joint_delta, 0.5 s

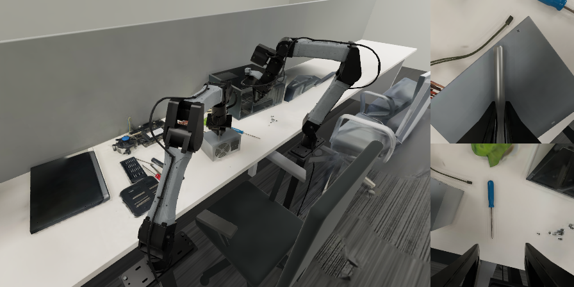R joints 28 74 74 -72 4 12, 239 -283 201, 31 9 -95, 27 -96 -1, 49. L joints -62 134 126 -64 -5 -14, 258 -64 99, 22 -24 -95, -74 -67 0, 11. Camera -318 469 647, 59 -52 -61, -66 -75 0

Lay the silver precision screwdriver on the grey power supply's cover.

R500500500500500500501 L500532593446498502531
